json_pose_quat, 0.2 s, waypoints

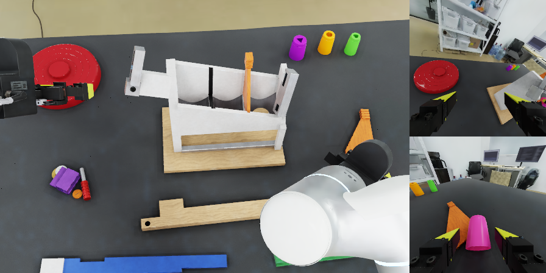R 575 -281 38, 52 -60 -60, -76 -65 0, 58. L 690 274 183, 55 -50 -67, -33 -86 38, 85. Camera 182 68 842, 52 -3 -85, -7 -100 0
{"right": {"position": [0.575, -0.281, 0.038], "rotation": [0.184, 0.814, -0.373, 0.406], "gripper": 0.058}, "left": {"position": [0.690, 0.274, 0.183], "rotation": [0.245, 0.908, -0.091, 0.326], "gripper": 0.085}}

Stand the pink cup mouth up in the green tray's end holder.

{"right": {"position": [0.576, -0.285, 0.031], "rotation": [0.185, 0.814, -0.374, 0.404]}}
